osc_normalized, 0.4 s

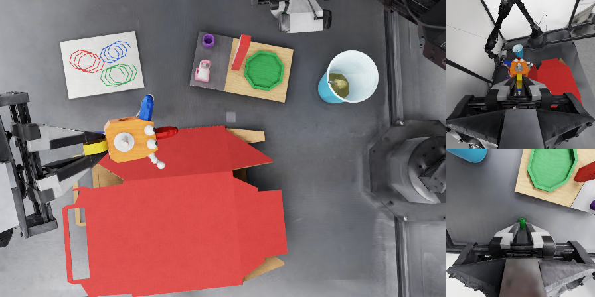R 324 -192 20, -17 -3 -99, -10 99 -1, 13. L 35 105 355, 26 -82 -51, -95 -12 -29, 12. Camera 1 -9 867, 6 -7 -100, -2 -100 7

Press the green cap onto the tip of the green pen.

[-0.203, 0.058, 0.282, 0.092, 0.144, -0.095, 1.00, -0.051, -0.096, -0.039, -0.059, -0.127, 0.091, 1.00]
